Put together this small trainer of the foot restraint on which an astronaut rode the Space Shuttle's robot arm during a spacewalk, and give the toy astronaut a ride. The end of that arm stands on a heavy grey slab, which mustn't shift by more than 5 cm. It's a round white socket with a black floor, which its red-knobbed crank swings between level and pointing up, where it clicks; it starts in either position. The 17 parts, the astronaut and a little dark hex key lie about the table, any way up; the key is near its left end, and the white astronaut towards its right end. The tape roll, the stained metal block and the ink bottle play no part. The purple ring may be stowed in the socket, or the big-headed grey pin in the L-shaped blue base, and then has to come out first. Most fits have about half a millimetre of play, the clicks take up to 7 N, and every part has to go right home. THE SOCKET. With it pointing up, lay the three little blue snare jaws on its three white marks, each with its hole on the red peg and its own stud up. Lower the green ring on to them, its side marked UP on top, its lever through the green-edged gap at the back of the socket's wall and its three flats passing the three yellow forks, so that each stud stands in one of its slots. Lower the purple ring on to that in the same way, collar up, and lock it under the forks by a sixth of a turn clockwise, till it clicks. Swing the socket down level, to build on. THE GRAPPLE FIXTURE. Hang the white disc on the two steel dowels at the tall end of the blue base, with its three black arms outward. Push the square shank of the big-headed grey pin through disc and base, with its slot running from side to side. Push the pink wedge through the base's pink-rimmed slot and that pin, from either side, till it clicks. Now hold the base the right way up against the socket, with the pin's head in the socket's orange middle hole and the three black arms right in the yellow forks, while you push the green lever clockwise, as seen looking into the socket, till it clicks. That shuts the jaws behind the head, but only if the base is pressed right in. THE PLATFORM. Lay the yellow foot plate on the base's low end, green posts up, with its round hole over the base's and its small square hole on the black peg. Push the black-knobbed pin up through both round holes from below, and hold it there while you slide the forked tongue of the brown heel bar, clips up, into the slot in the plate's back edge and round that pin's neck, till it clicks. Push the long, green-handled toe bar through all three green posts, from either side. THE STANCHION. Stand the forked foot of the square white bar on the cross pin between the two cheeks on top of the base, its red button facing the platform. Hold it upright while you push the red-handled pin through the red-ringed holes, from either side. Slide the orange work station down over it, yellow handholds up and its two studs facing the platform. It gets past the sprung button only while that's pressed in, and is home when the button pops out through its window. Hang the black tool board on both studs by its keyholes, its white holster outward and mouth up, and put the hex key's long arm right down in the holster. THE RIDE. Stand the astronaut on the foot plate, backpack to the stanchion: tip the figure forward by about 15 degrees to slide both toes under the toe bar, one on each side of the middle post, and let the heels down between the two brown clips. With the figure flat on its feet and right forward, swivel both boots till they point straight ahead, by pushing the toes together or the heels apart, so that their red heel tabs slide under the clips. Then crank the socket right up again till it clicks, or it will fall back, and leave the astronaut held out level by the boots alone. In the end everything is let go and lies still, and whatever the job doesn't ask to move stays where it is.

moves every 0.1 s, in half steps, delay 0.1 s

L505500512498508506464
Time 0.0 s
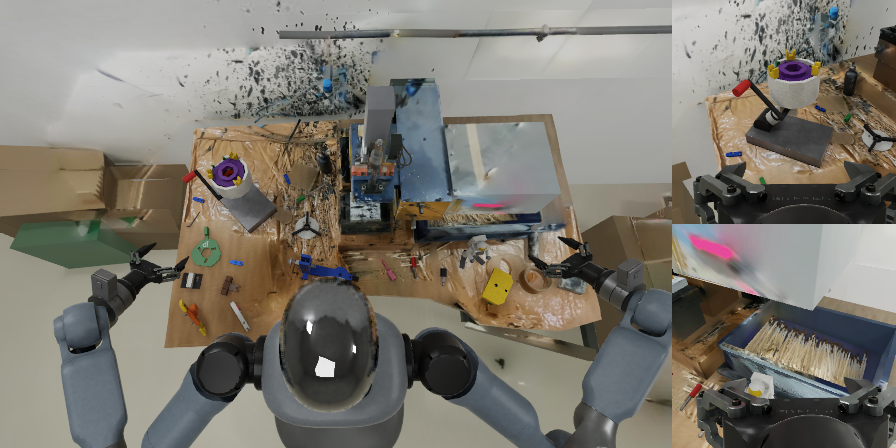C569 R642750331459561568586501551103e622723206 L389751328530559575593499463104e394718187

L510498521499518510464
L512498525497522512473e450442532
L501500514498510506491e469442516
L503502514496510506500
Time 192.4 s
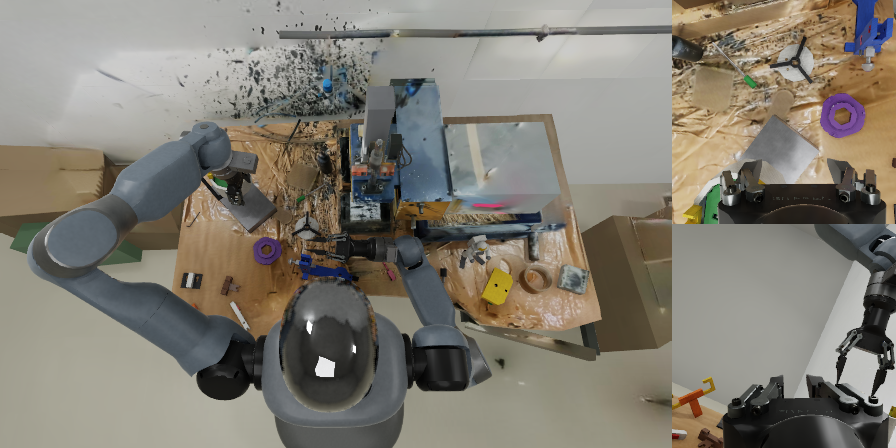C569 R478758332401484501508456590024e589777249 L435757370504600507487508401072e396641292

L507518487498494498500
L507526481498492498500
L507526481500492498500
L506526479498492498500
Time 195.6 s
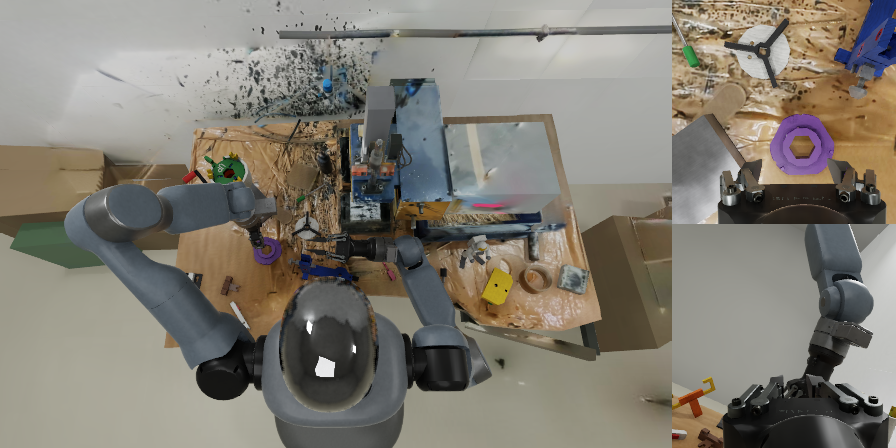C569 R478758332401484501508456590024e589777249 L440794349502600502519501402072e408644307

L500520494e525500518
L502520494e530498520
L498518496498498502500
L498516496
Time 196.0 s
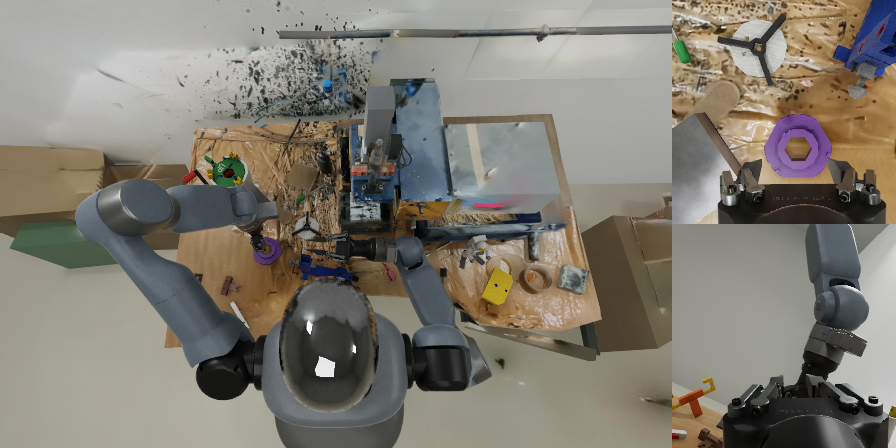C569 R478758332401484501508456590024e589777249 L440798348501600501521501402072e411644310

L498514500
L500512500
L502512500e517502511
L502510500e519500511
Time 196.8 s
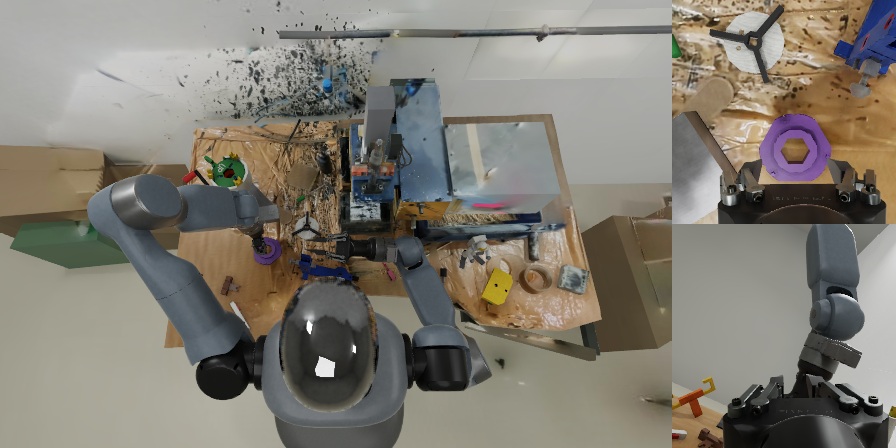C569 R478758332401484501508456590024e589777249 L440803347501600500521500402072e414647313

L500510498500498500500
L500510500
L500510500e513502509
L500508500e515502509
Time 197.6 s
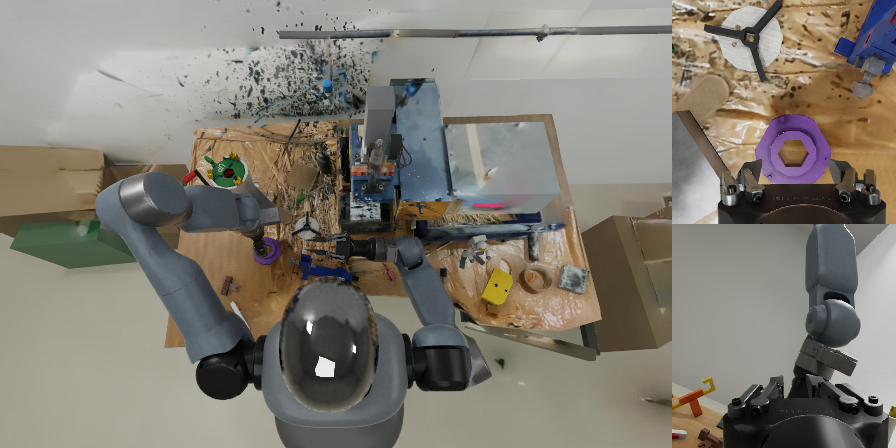C569 R478758332401484501508456590024e589777249 L440806346501600500522500402072e415648316

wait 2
L498508502498498502500
L498516502
L500520500
L500518498
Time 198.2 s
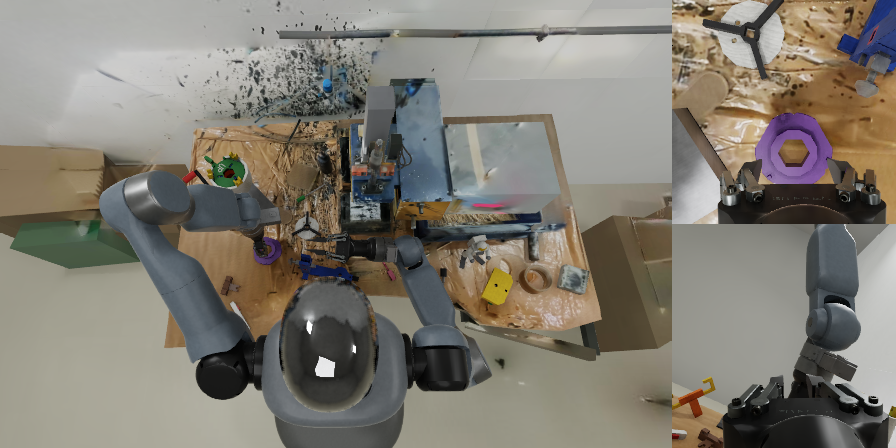C569 R478758332401484501508456590024e589777249 L439808346500600499523499403072e416650317

L502514500
L502514500
L502514502
L502512500
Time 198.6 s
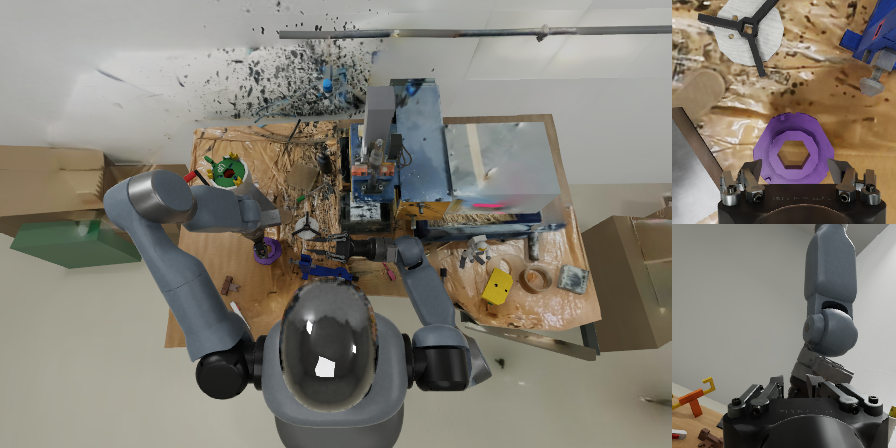C569 R478758332401484501508456590024e589777249 L439811346500600499523499403072e416652319

L502510502
L502510502
L502510500
L502510500
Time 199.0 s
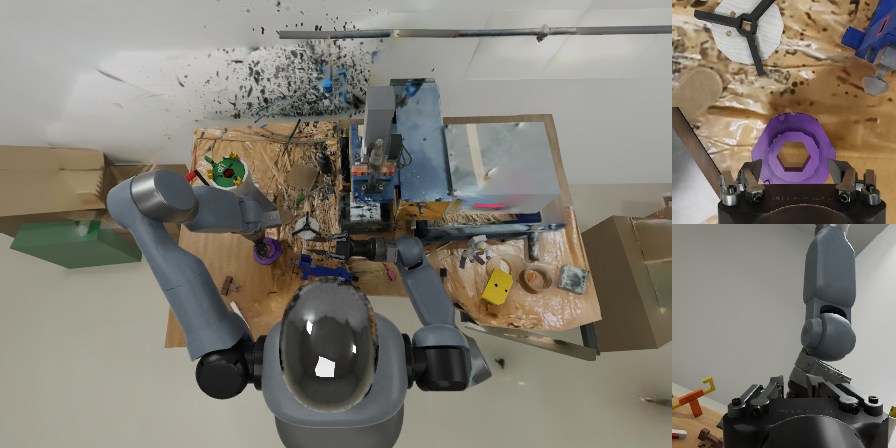C569 R478758332401484501508456590024e589777249 L439813346500600499523499403072e416654320

L502510500
L502506502
L502506502
L504508502
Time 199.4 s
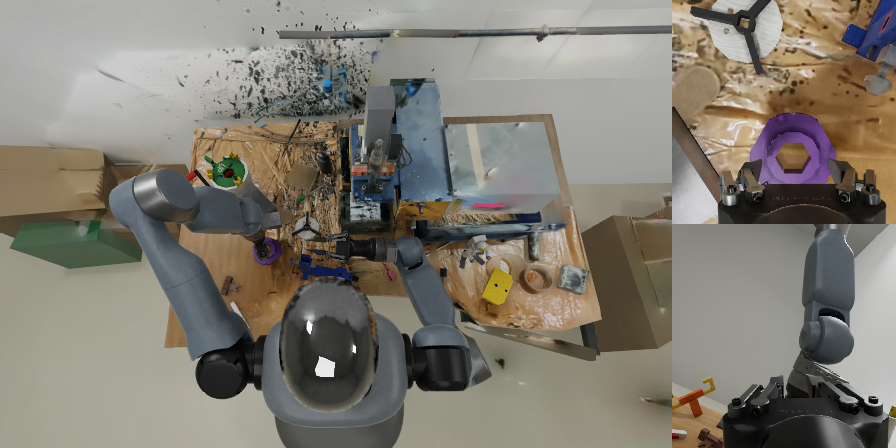C569 R478758332401484501508456590024e589777249 L439815346500600499523499403072e416656321

L502510500
L502508502
L502508502
L502508502
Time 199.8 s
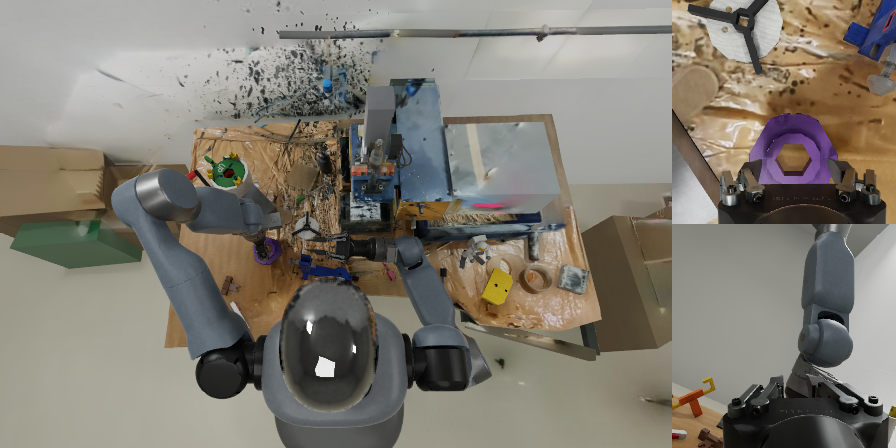C569 R478758332401484501508456590024e589777249 L439817346500600499523499403072e416657322

L502504500
hold
hold
hold
L502500502500500498471
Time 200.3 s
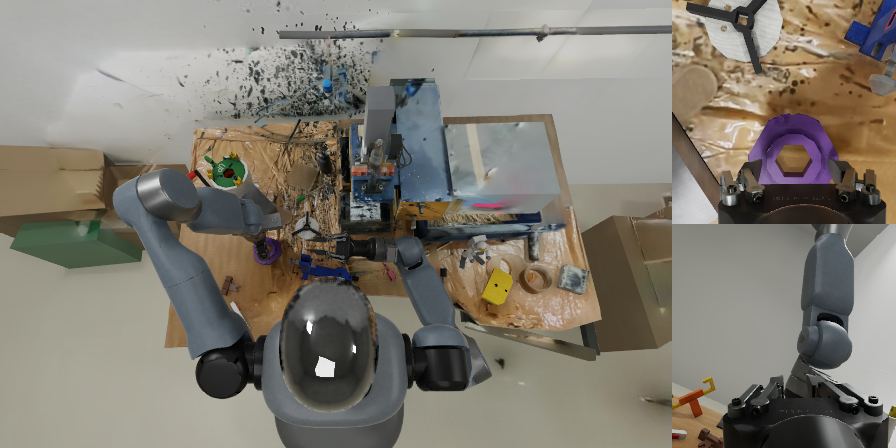C569 R478758332401484501508456590024e589777249 L439817346500600499523499403072e416657322

L502500502500500498470
L500500500500500500478
L500500500500500500484
L500500500500500500484
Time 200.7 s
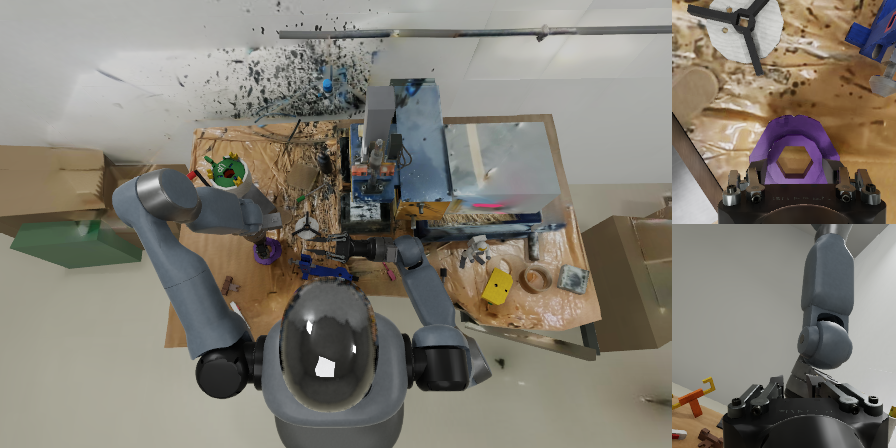C569 R478758332401484501508456590024e589777249 L439817346501600499523499403060e416655320

L500500498500500500484
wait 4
L500456498
L498414496
L492390503502502502490
L488392497500504502490
L486394501500504502490e490430427
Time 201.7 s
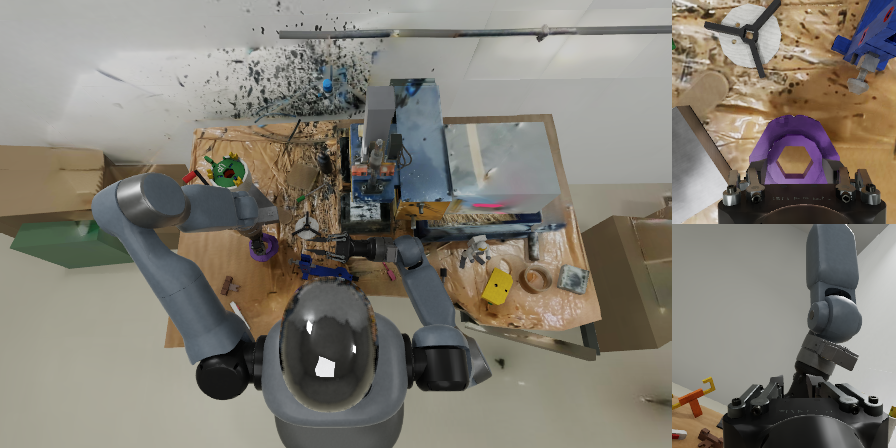C569 R478758332401484501508456590024e589777249 L438798345500600499522499402060e415643310

L483394507500504504490e494436424
L481394515
L479392520502504504490
L474396532502504506490
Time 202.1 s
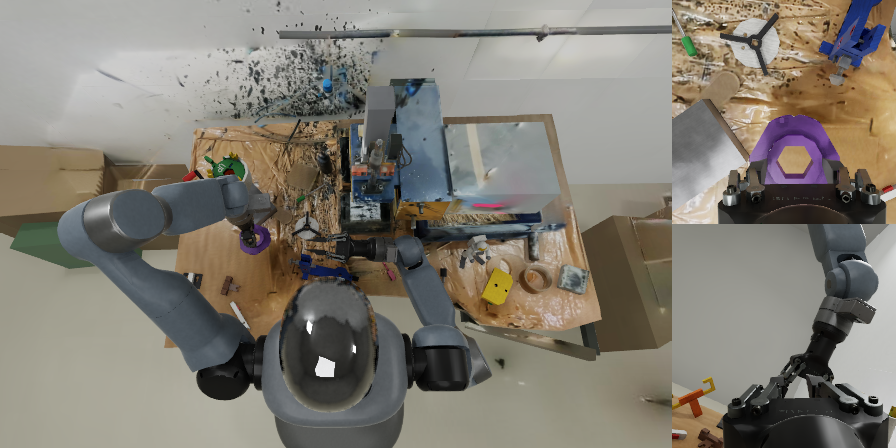C569 R478758332401484501508456590024e589777249 L435780346498600498519498402060e415632298

L475396540502502506490
L470402552502500506490
L468404559503500508490
L466414573503498508490
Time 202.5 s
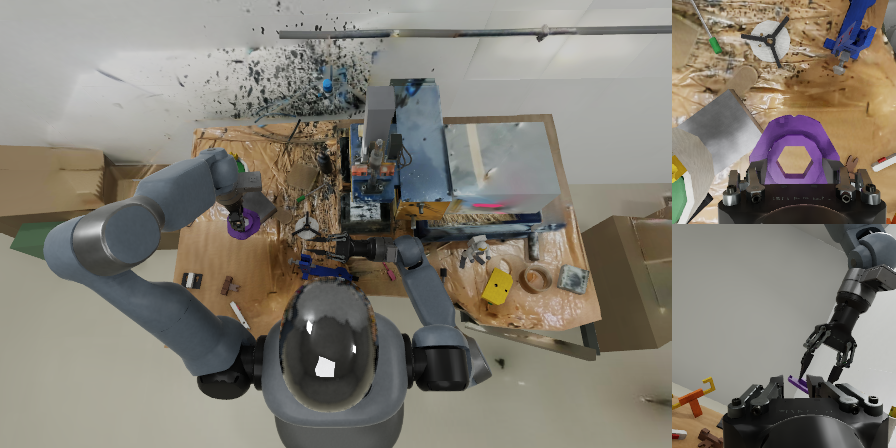C569 R478758332401484501508456590024e589777249 L430758353493600497517498402060e419625289

L466422585503496508490e507504513
L473452566502496506490e498512520
L488478547
L490488531500498502490
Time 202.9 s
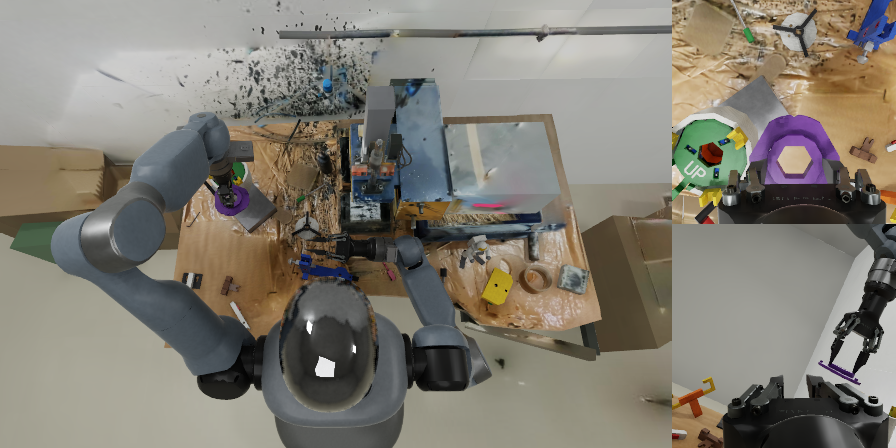C569 R478758332401484501508456590024e589777249 L425748365490599498519500402060e421625291

L490488529
L490488531500498504490
L490488531
L490488531e491514517
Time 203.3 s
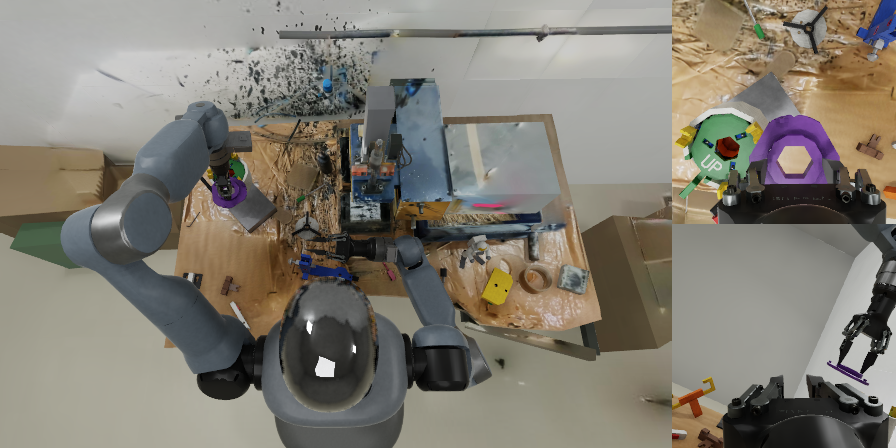C569 R478758332401484501508456590024e589777249 L423746371488599497520499402060e422626294

L492490523e485512509
L496496522500496502490
L494498527
L494498531
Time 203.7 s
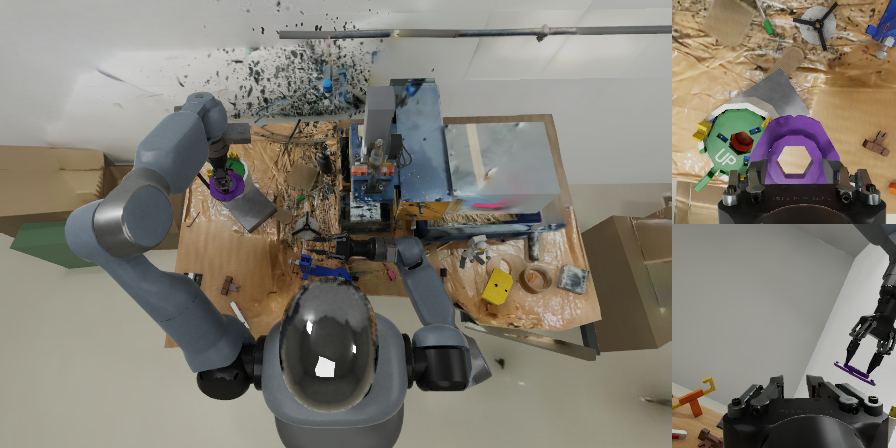C569 R478758332401484501508456590024e589777249 L421745375486599497521500402060e422628297

L492496533502498502490
L490496533
L492496529500498502490e496518520
L492496527e494518521
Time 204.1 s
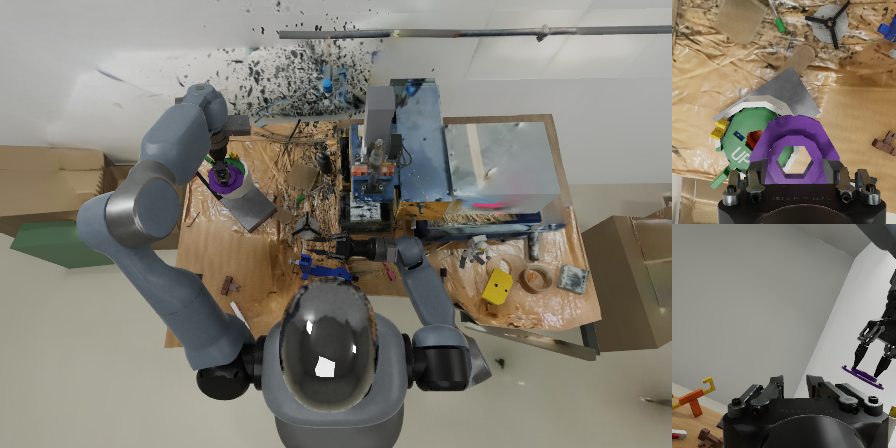C569 R478758332401484501508456590024e589777249 L420744380485599497522500403060e423631301

L496498524500496500490
L496502522
L498506520
L497508516
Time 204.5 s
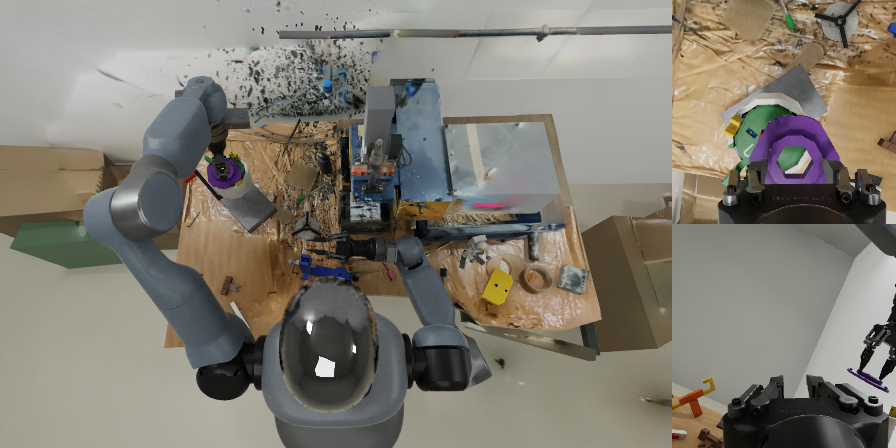C569 R478758332401484501508456590024e589777249 L418745385485599496524500403060e423634305

L499506514
L499504514
L499504512500498500490
L499504512
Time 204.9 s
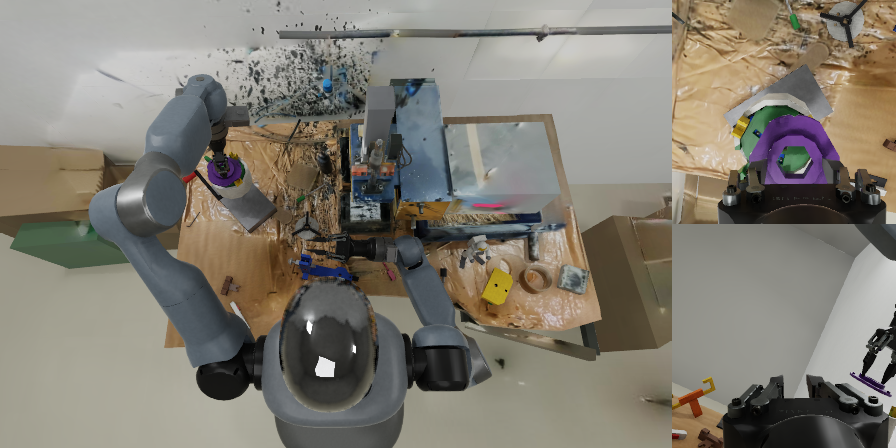C569 R478758332401484501508456590024e589777249 L418746387485599496525500403060e423636307

L501504510
L501504510
L501504510
L501504510
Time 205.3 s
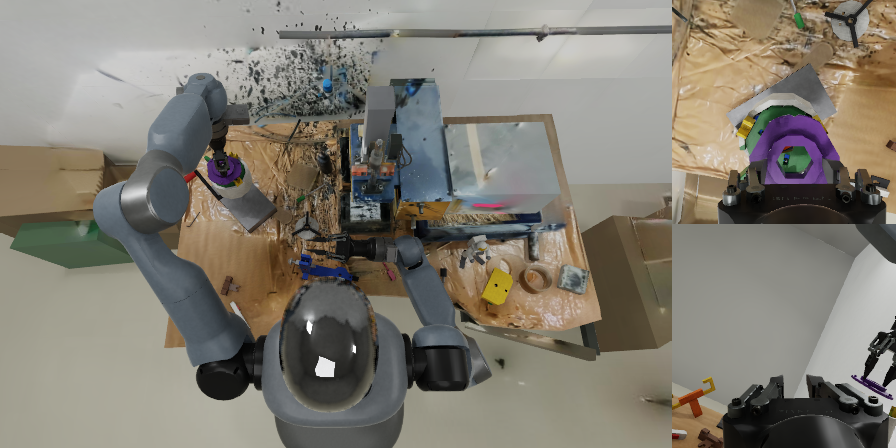C569 R478758332401484501508456590024e589777249 L417747389485599496525500403060e424637309

L501504510500498502490
L501504508
L501504508e492510507
L499502510e490510507
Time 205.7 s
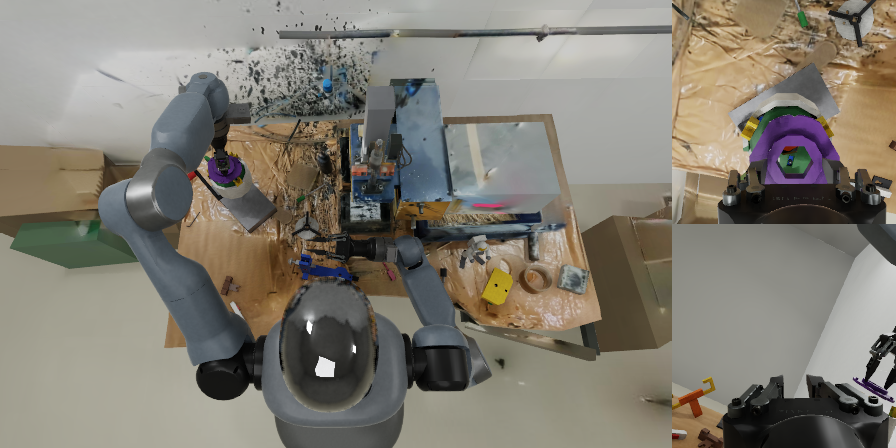C569 R478758332401484501508456590024e589777249 L417748390483599496526500403060e424638310

L499504510
L499504510
L500502506
hold
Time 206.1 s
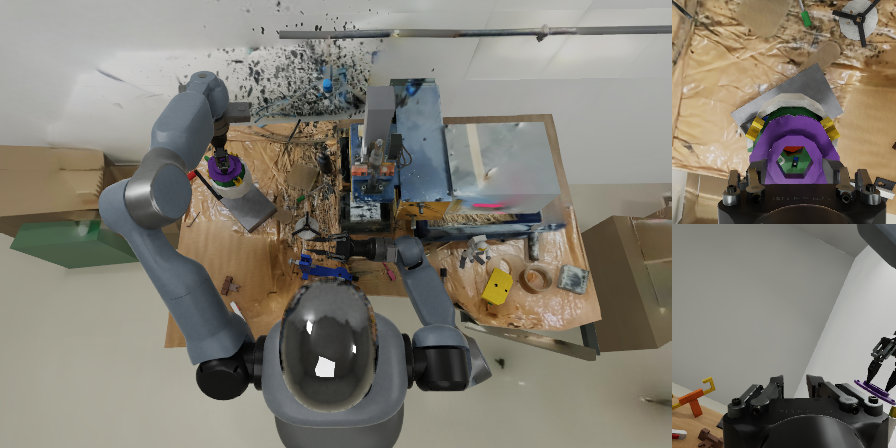C569 R478758332401484501508456590024e589777249 L417749392484599496526500404060e423640312

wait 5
L498504500
L498508500502498500490
L498508500
L500508498
L500508500
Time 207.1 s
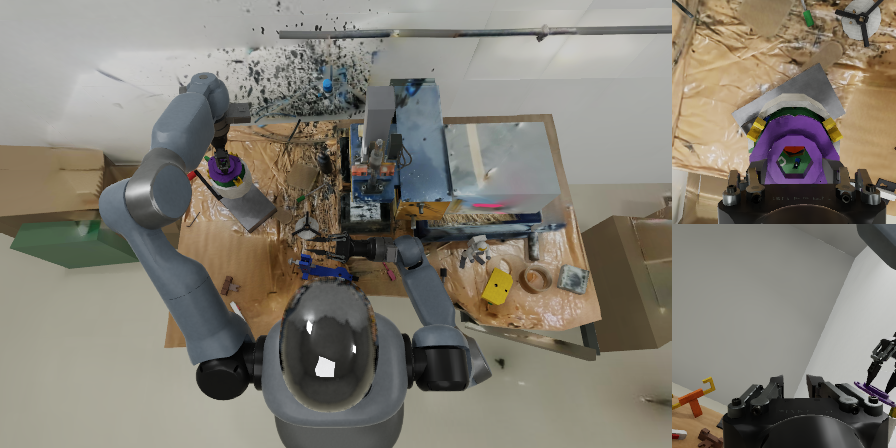C569 R478758332401484501508456590024e589777249 L416750392484599497527501404060e423640312

L500508500
L500510498
L500510500
L504508500
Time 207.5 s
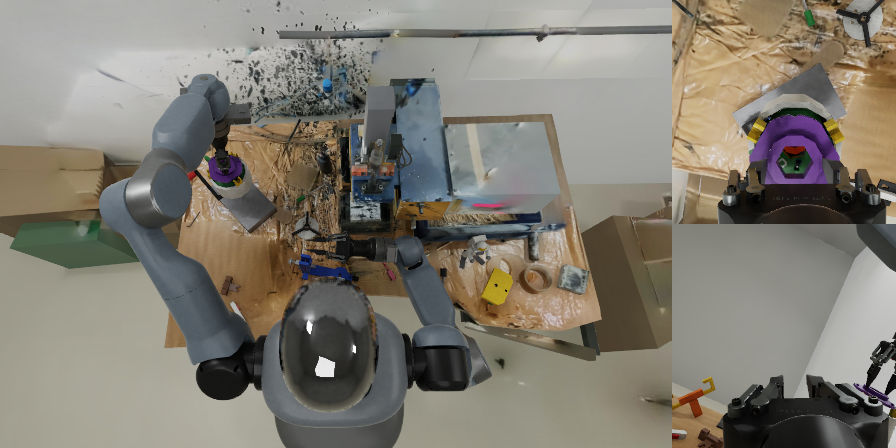C569 R478758332401484501508456590024e589777249 L416751392484599497527501404060e423640312

L506504502
L508502501
L508500501
L506502502503500492490
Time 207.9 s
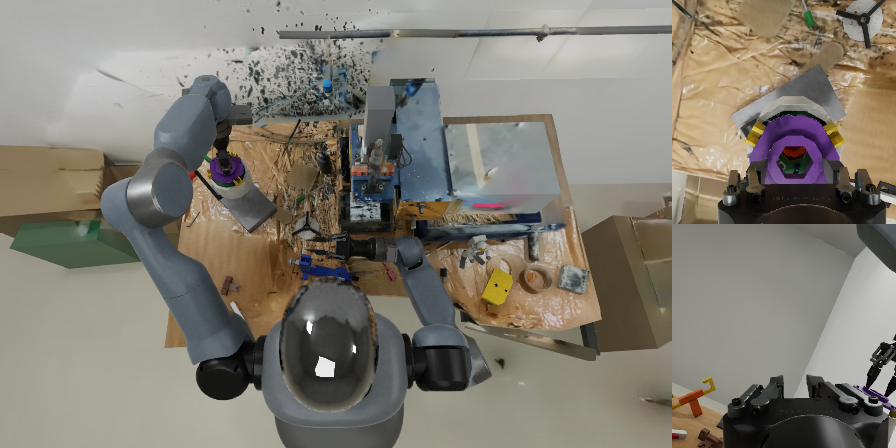C569 R478758332401484501508456590024e589777249 L417752392484599497527501404060e421641312

L504504502507500481490
L504504502508500475490
L504502502508500475490
L502500502505500486490
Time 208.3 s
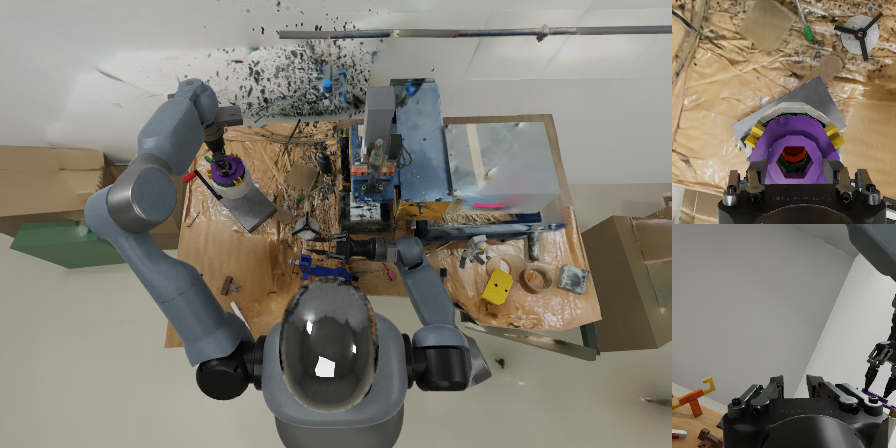C569 R478758332401484501508456590024e589777249 L417753392496600500527501404060e416642310

L500500502
L500502502
L500504500
hold
